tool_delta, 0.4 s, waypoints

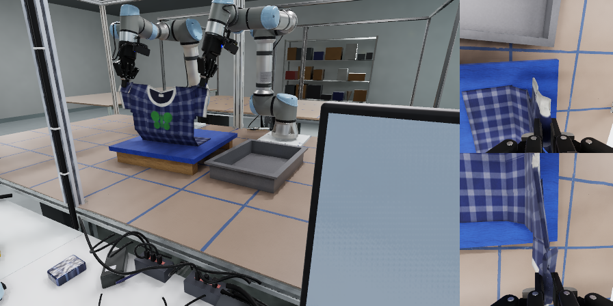R -460 78 1193, -12 98 -18, -38 -21 -90, 12. L -102 64 1046, -26 96 -12, -37 -21 -90, 12. Camera 411, 0 31 95, 100 0 0

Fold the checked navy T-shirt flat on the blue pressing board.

R500500503501500501488 L500499500500500500488
